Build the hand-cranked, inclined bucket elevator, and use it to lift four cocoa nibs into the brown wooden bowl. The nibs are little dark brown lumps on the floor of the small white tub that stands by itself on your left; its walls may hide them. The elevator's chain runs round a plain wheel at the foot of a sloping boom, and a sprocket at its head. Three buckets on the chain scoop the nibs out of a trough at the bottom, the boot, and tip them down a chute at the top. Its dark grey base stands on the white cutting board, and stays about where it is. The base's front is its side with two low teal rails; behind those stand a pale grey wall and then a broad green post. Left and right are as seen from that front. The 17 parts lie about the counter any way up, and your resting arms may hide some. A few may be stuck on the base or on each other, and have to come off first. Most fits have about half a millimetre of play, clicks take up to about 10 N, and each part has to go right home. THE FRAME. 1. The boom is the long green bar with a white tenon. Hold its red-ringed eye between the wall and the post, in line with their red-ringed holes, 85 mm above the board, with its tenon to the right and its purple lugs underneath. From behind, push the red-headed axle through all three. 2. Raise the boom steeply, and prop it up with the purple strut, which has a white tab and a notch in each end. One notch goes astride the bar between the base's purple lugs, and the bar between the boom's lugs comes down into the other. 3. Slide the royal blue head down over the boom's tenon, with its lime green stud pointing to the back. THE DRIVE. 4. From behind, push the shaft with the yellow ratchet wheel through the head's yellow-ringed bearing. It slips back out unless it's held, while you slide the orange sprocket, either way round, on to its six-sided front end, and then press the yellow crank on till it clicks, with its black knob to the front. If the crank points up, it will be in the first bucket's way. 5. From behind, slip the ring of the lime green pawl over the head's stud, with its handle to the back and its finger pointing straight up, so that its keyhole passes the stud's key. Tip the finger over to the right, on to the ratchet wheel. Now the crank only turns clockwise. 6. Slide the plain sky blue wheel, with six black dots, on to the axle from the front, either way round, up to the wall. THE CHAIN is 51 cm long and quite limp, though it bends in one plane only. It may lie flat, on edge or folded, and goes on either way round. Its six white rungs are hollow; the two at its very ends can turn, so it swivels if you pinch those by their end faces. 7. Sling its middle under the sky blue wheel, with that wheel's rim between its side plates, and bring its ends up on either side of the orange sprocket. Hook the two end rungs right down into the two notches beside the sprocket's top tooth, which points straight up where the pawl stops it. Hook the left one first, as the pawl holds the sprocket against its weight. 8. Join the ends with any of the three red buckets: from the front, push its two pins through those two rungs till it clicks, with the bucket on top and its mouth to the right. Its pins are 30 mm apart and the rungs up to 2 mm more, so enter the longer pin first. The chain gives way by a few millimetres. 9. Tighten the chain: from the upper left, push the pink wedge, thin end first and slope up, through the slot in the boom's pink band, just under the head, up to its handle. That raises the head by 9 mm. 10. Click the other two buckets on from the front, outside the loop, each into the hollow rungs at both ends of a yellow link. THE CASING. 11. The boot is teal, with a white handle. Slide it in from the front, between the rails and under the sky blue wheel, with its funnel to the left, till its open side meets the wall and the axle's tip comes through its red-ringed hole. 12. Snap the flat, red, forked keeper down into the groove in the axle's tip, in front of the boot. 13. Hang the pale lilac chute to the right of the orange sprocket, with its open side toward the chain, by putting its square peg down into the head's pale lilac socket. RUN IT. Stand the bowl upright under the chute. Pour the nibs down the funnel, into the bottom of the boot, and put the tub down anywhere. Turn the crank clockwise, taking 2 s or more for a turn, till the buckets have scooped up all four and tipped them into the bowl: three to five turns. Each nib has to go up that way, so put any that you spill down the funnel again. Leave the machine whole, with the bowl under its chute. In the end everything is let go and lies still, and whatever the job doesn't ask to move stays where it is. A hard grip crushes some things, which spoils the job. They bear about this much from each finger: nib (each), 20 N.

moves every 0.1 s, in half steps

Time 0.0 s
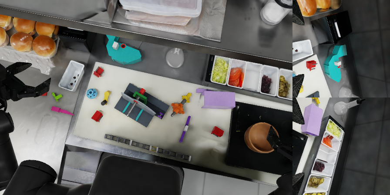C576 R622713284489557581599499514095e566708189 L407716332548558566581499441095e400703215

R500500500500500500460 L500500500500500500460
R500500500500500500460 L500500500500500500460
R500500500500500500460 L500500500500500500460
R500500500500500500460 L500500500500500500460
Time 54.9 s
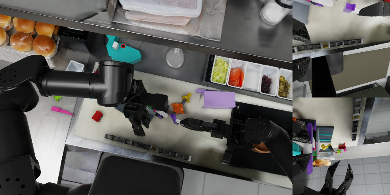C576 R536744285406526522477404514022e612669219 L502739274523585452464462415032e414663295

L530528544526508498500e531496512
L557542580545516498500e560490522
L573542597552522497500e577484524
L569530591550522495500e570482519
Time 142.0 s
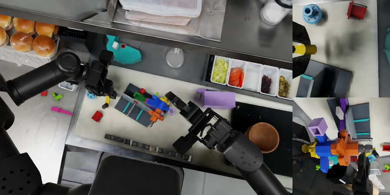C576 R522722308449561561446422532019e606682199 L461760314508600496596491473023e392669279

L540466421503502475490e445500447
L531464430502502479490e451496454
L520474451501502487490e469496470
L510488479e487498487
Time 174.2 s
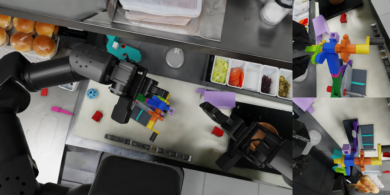C576 R551709295448561560446422532029e620630188 L514708306544589507419537546025e406661292

L478448503502500500513
L493480506502500500513
L500498500500502500510
hold
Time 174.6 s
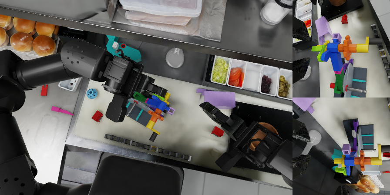C576 R551709295448561560446422532029e620630188 L512704307544589508419536547037e404658292

hold
hold
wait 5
L490510508498494502500e493506495
L458540532493482506500e477520480
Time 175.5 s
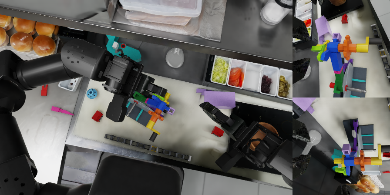C576 R551709295448561560446422532029e620630188 L511705308544590508418536544038e402659291

L411580559488464511500e453534461
L359620574482450520500e434542441
L315646563477444528500e427540428
L280656545479442533500e423530421
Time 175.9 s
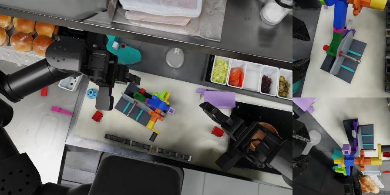C576 R551709295448561560446422532029e620630188 L482728321527596509404526510038e391665280

L265648519480446537500e427516420
L275624494482454537500e439502429
L312592482485466532500e453494445
L378554484490480521500e472494467
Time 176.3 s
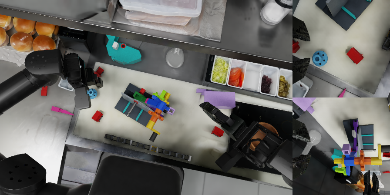C576 R551709295448561560446422532029e620630188 L442750321502600502402503481038e380666268

L447522493496492509500e489498486
L487504497
hold
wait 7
L500528502502502500500
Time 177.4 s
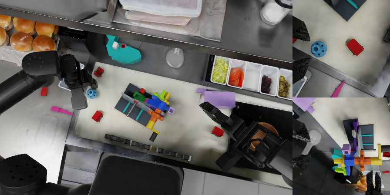C576 R551709295448561560446422532029e620630188 L438753321500600502402500479038e379667267

L500558502502504500500
L501570494
L503562493
L501538496
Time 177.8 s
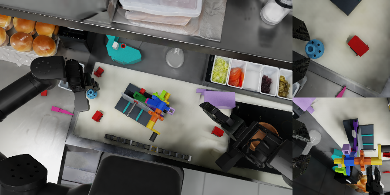C576 R551709295448561560446422532029e620630188 L438764321500600503402500480038e381670267

L503518495
L502510498
L503508497498502500472
L501504496498502500472
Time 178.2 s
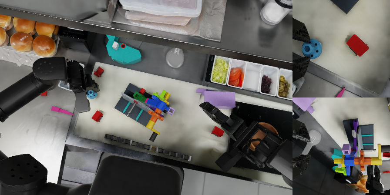C576 R551709295448561560446422532029e620630188 L438766321500600502402500481028e382671267

L502502500500500500478
L502500500500500500488
L502500498500500500488
L502500498500500498488
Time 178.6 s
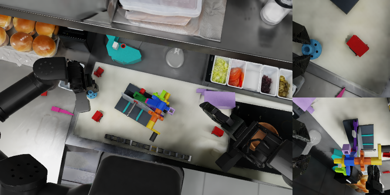C576 R551709295448561560446422532029e620630188 L438766321500600502402500481023e382671267

L502466498
L500432500
L502446508
L502478508
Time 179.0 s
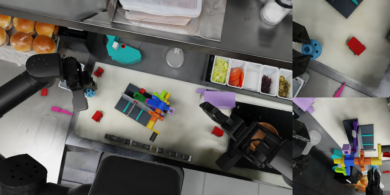C576 R551709295448561560446422532029e620630188 L438757321500600502402500481023e380668267

hold
hold
hold
L512500487512496489490
L525500472522494479490
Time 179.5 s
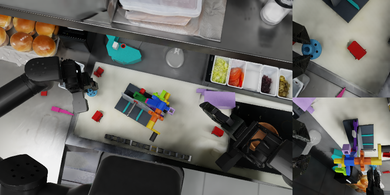C576 R551709295448561560446422532029e620630188 L440757320506599508403508479023e377665264

L525502454524494478490
L526502451523492476490
L526502451523492476490
L526504449523494476490
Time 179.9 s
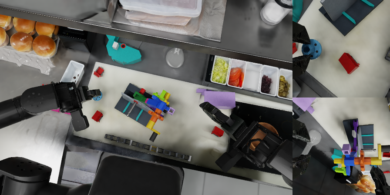C576 R551709295448561560446422532029e620630188 L446756315522593529407530476023e368656254

L526508443521494477490
L524508443521492477490
L526508443521492475490
L528508443521492475490
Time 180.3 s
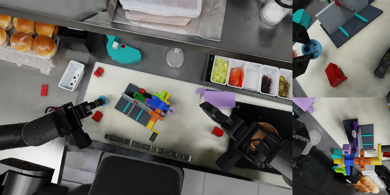C576 R551709295448561560446422532029e620630188 L452755307536580548416550479023e365652249

L527510445521492477490
L529510444521492475490
L529510444521492475490
L525512447521492475490
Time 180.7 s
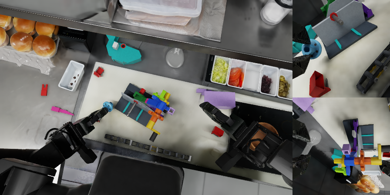C576 R551709295448561560446422532029e620630188 L458754299546561564428568487023e367662243

L525512447521492475490
L524510452523490476490
L526510451523490476490
L528510453523492474490
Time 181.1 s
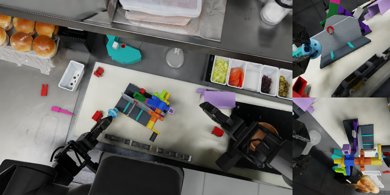C576 R551709295448561560446422532029e620630188 L464754291551538577443582497023e372676232

L527508455523492474490
L523508458521490477490
L514508470512494487490
L513508477510496490490
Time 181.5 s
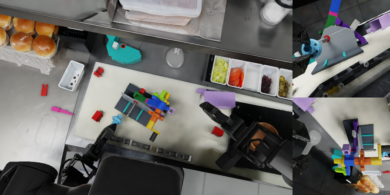C576 R551709295448561560446422532029e620630188 L468755285552520583455589506023e380687222

L514500480515494486490
L518504478513494487490
L511504483510496492490
L509502496509496494490
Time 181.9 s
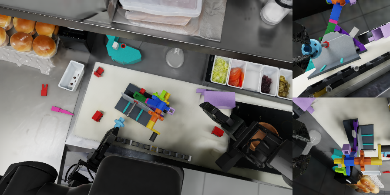C576 R551709295448561560446422532029e620630188 L471755281551509586462592513023e386693217

L511500502507498494490
L511498504505498495490
L511500504505498495490
L511500504505498495490
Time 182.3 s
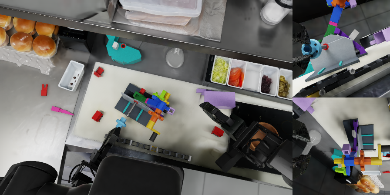C576 R551709295448561560446422532029e620630188 L473755281549504587466593516023e389695215

L511500504505498495490
L509498504505498497490
L507500503
hold
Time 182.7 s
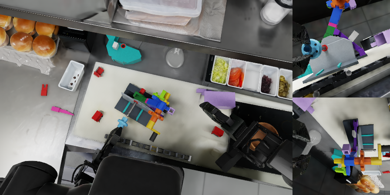C576 R551709295448561560446422532029e620630188 L475755282549501587467593517023e392697214

hold
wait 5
L500498500498500498490
L502498502497500497490
L508498510
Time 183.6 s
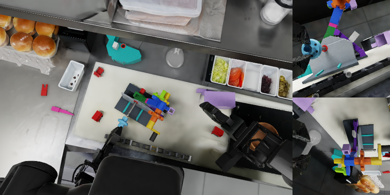C576 R551709295448561560446422532029e620630188 L475755282549501587468593517023e392697214

L512498518
L515498523
L515498523
L514498515
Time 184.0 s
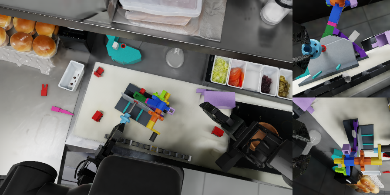C576 R551709295448561560446422532029e620630188 L478754286549501587468593517023e393698216

L510498508
L505498503
L500494502
L498496502
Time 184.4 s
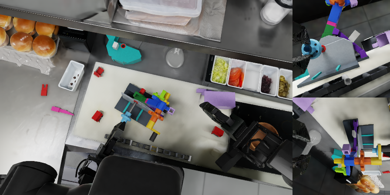C576 R551709295448561560446422532029e620630188 L478754287548501587468593517023e393699217

L497498505
L499502504
L499504504
L503504503
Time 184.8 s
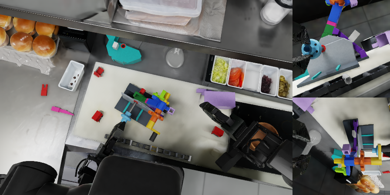C576 R551709295448561560446422532029e620630188 L478755288549501587469593517023e393699217

L504502501
L504498501
L504496501
L502494502
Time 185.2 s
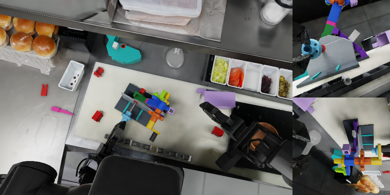C576 R551709295448561560446422532029e620630188 L479754288548501587468593517023e394699217

L500494502
L501498504
L503502505
L503502505
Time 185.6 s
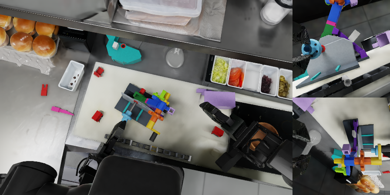C576 R551709295448561560446422532029e620630188 L479754289549501587468593517023e394699217

hold
hold
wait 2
L503500503499498496490
L507500511
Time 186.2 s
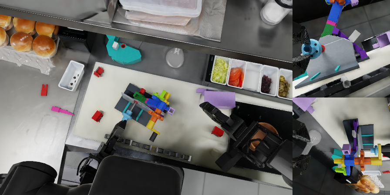C576 R551709295448561560446422532029e620630188 L479754289548500588470594516023e394699218

L510500518
L513500524
L513498524
L513498524
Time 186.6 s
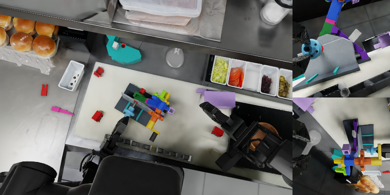C576 R551709295448561560446422532029e620630188 L482754294548500588470594516023e396701219

L513498522
L507498515
L507500511
L507500511
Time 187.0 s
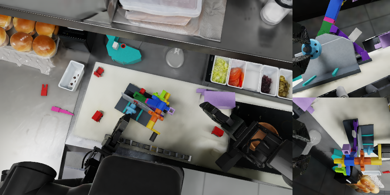C576 R551709295448561560446422532029e620630188 L484754296548500588470594516023e397702221

L507498513
L507498511
L503500505
L503498505
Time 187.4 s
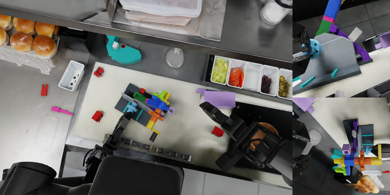C576 R551709295448561560446422532029e620630188 L485754298548500588470594516023e397702222

L504496507
L504494509
L501494506
L501496504
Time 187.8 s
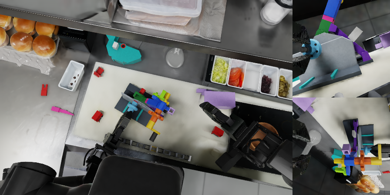C576 R551709295448561560446422532029e620630188 L485754299548501588470594516023e398702222

L501496504
L501496504
L501496504
L501496504
L501496504
L501496504
L501496504
L501496504
L501496504
L501496504
L501496504
L501496504
L501496504502500500514
L501496504502500500513
L500496502502500500511
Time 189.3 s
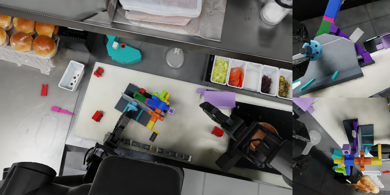C576 R551709295448561560446422532029e620630188 L485753300548500588470594517032e398702222

L499502496500500500505
L499504496
L499504496
hold
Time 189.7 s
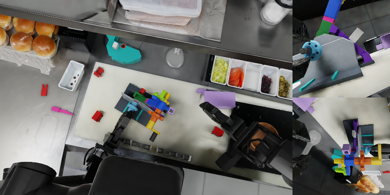C576 R551709295448561560446422532029e620630188 L485754300548500588470594517035e397702222

hold
L486502474498500500500
L473502451
L478508446480500500509
L486512456463500500509
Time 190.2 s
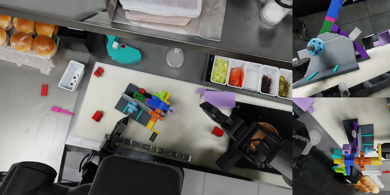C576 R551709295448561560446422532029e620630188 L481755292547509588469595507039e393699219

L497502468462502496507
L502504473462502496500
L503506477461500498500
L503504479461500498500
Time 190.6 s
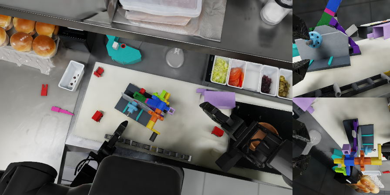C576 R551709295448561560446422532029e620630188 L481757287547533582470593480043e385693221

L503502479461500498500
L503502479461500498500
L504502481462500496500
L503500485464498496500
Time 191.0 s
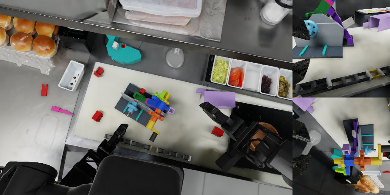C576 R551709295448561560446422532029e620630188 L481760282547555569471584453043e380688225

L503500485463498498500
L505500485463500498500
L504498489465500498500
L502498489465498498500
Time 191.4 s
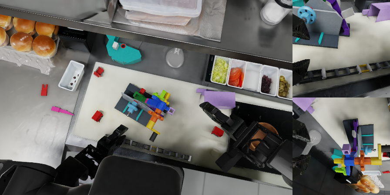C576 R551709295448561560446422532029e620630188 L481762277546572551472567431043e377684229

L504498489465498498500
L504498489465500498500
L502498491465500498500
L501498494465498498500
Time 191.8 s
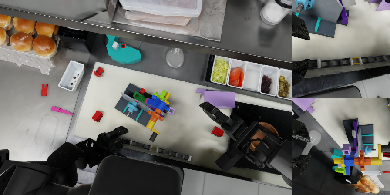C576 R551709295448561560446422532029e620630188 L481764272547584528474544414043e376682234

L503498495465498500500
L503498495465500500500
L505496503483500498500
L501498506485498499500
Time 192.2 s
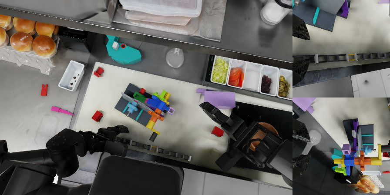C576 R551709295448561560446422532029e620630188 L481764269547588510474525407043e376682237

L500504490477498499500
L502502500479498498500
L499500504490500500500
L501500504490500500500
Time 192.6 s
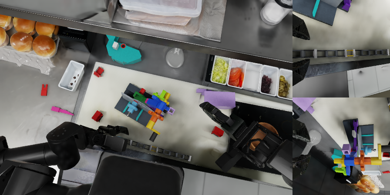C576 R551709295448561560446422532029e620630188 L481765267547588499475512404043e377683239

L501502496484500500500
L502502498483498498500
L502502498484498500500
L500502500490500500500
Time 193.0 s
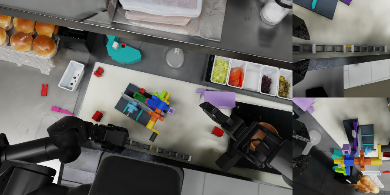C576 R551709295448561560446422532029e620630188 L481765265548587488475500403043e378684240

L501498506
hold
hold
hold
R500504502498504502500e500502500
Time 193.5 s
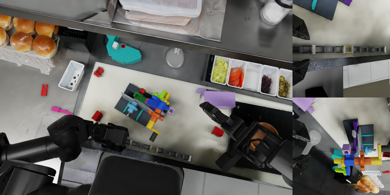C576 R552710295448561560446422532029e620631189 L482765266548587488475500403043e378684240

R504516507492516508500e501510504
R508536510481530516500e502522508
R511562506470542523500e503534514
R516592490461550525500e503544516
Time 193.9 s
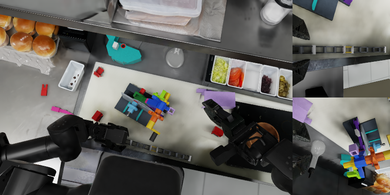C576 R556719297457565562467424556029e621635190 L481765266548587488475500403043e378684240

R514624460448554526500e502550518
R508646425438554524500e500552518
R497654386431550519500e498552517
R484650352426544516500e495552515
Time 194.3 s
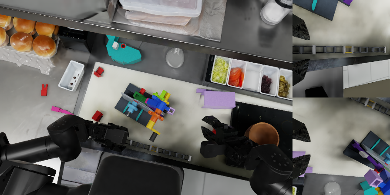C576 R559748280467584543506456590029e621645193 L481765266548587488475500403043e378684240

R471634330425536514500e495548513
R465602334434526508500e494542511
R469568361450516505500e493530508
R475534413470508505500e497518505
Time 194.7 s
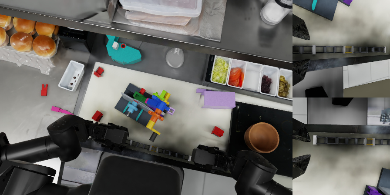C576 R554766250468594512524496597029e620652195 L481765266548587488475500403043e378684240

R488514464486502503500e498508502
R494502493
R498500500
hold
